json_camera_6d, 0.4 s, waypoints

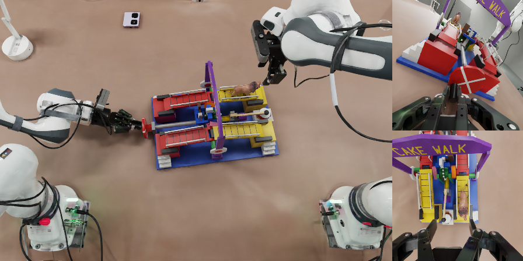R 222 -185 882, -17 41 90, -14 -91 39, 66. L -229 -18 1068, 93 23 28, 9 61 -79, 17. Camera 1027, -1 -35 -94
{"right": {"position": [0.222, -0.185, 0.882], "rotation": [-0.975, 0.056, -0.214, -0.137, -0.911, 0.389], "gripper": 0.066}, "left": {"position": [-0.229, -0.018, 1.068], "rotation": [0.356, -0.759, -0.545, 0.086, 0.607, -0.790], "gripper": 0.017}}

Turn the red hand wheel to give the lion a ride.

{"right": {"position": [0.222, -0.185, 0.882], "rotation": [-0.975, 0.055, -0.214, -0.137, -0.911, 0.389], "gripper": 0.066}, "left": {"position": [-0.231, -0.036, 1.061], "rotation": [0.334, -0.765, -0.551, 0.103, 0.611, -0.785], "gripper": 0.000}}
